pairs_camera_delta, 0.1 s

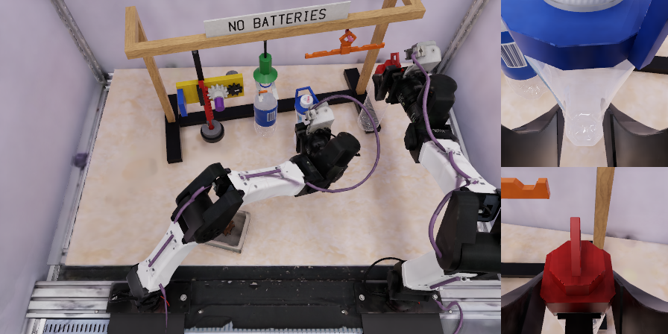R 343 -230 906, -19 -82 55, 98 -18 7, 56. L 143 -107 972, -24 -77 59, 96 -26 5, 33. Camera 960, -4 -49 -87

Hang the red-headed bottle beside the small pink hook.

R: position x=-1 y=-20 z=-8 rotation rx=+2.6 ry=+1.1 rz=+2.0 grip=-42 | L: grip=-33
